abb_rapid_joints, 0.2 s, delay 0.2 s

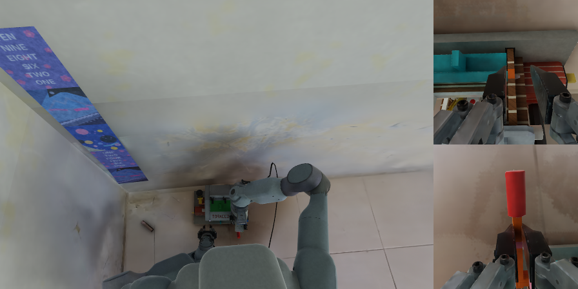R joints 11 73 -105 82 -9 19 -42, 260 -80 81, -33 2 -94, 6 100 0, 8. L joints 60 -56 42 -101 116 -7 62, 284 76 76, 55 -3 -84, 6 100 0, 22. Camera 64 36 1572, 41 -3 -91, -8 -100 -1
T_ROB_R: MoveAbsJ [11.4,73.1,-105.2,82.3,-8.8,19.1,-42.4], vmax, fine, tool0;
T_ROB_R: g_MoveTo 8.0;
T_ROB_L: MoveAbsJ [59.6,-55.9,42.0,-101.4,116.0,-6.9,61.8], vmax, fine, tool0;
T_ROB_L: g_MoveTo 22.3;

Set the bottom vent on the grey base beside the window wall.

T_ROB_R: MoveAbsJ [11.1,73.0,-105.2,84.5,-10.6,14.4,-42.4], vmax, fine, tool0;
T_ROB_R: g_MoveTo 0.0;
T_ROB_L: g_MoveTo 22.5;
